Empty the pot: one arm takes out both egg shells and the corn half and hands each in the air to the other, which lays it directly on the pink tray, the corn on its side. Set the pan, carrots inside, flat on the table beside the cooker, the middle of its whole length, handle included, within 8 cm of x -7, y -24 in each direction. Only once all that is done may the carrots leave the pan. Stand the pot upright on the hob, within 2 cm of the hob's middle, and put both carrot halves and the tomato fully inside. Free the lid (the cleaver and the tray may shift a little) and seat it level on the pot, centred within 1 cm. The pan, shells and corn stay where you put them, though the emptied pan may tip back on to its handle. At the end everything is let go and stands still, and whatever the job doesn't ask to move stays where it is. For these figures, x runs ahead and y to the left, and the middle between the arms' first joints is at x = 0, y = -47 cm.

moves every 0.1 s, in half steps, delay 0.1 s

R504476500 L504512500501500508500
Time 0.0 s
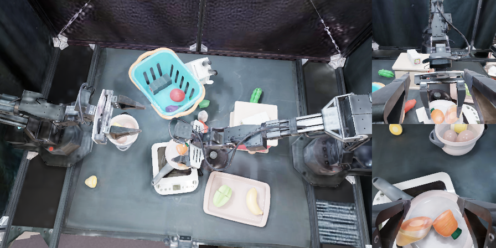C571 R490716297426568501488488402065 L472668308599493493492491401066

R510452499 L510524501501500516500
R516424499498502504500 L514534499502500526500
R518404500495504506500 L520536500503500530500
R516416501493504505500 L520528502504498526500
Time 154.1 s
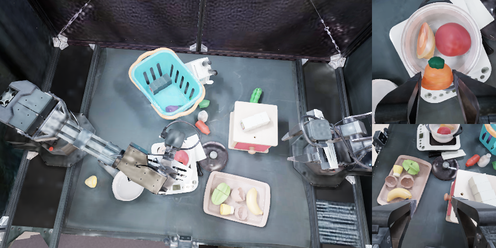C571 R571678289437577494509499400048 L488708284508592539596503474036

L511488507
L512486505
L511486507
L512486505
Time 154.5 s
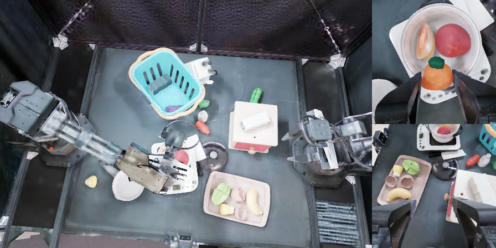C571 R571678289437577494509499400048 L488707285507592539597503474036

L511486507
L511486507
L515504513500502500490
L518522518497504506490
L516532518498504504490
L513536513
L507532509
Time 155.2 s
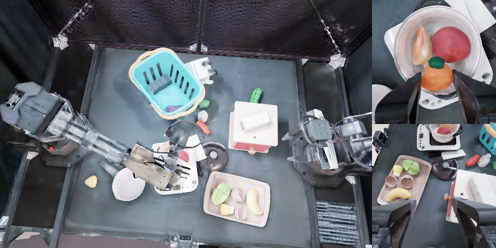C571 R571678289437577494509499400048 L490713286506593537596505472036

L503528506
L503514508
L503504508
L503496508504498500514
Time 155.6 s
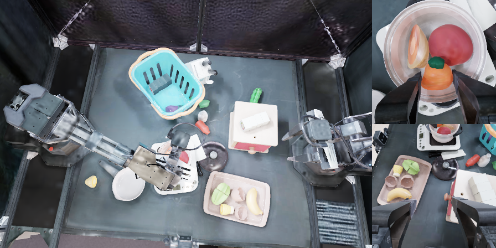C571 R571678289437577494509499400048 L490717286506593537596505471036

L503496508504498500508
L503494508502498498506
L505492507
L507468507502500498500
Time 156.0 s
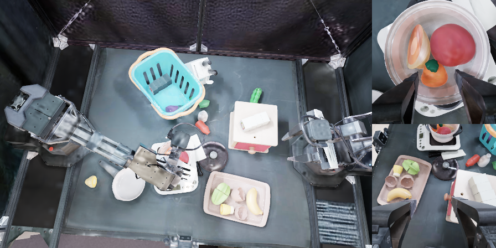C571 R571678289437577494509499400048 L490717286505593537596506472044

L507444507502502498500
L521434510498516498500
L535432511492530497500
L543450516490536499500
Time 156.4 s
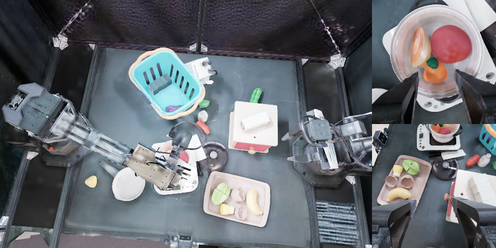C571 R571678289437577494509499400048 L491711286506593536592508462044

L545464518490538497500
L545474514490538497500
L547474514490540497500
L547476512490540497500
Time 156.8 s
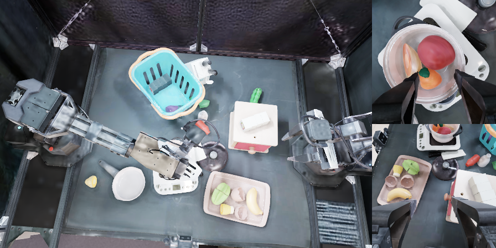C571 R571678289437577494509499400048 L497709289511596527579508439044

L547478514490540497500
L547482514490540499500
L547484514490538499500
L549484515492538499500
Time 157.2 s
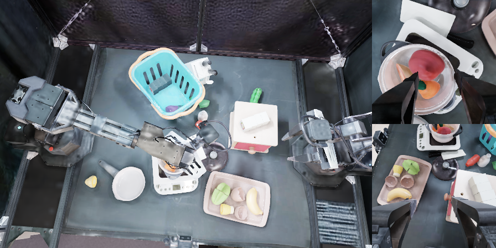C571 R571678289437577494509499400048 L503709290515597518560505420044

L547484514492540501500
L547484514492540501500
L547482516494540503500
L547482516496538504495
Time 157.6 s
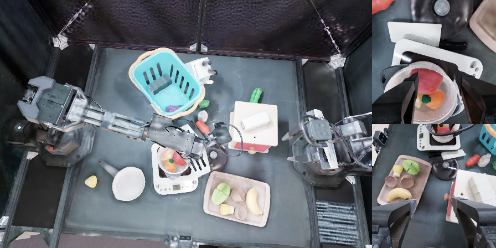C571 R571678289437577494509499400048 L509709292514599509537503407044

L545482516496538504495
L545482516496540504500
L545482514496540504500
L545488516496540504500
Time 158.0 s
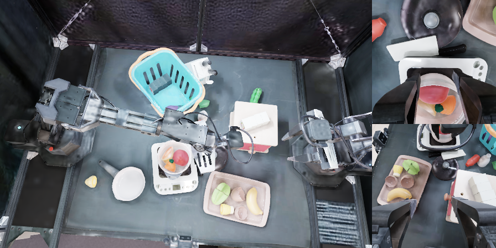C571 R571678289437577494509499400048 L515710294510599503511502401039

L547492516496540504500
L547504516496534504500
L545510516496526502500
L539512516496522500500
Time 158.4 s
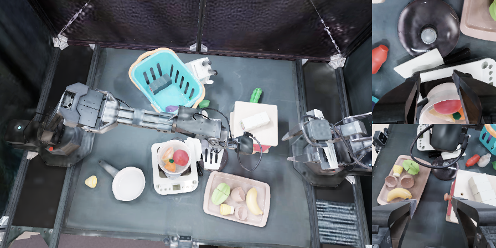C571 R571678289437577494509499400048 L522714296505600499489500401039

L531502511498514498500
L523498510498508496500
L519496508499502494500
L520494506499502492500
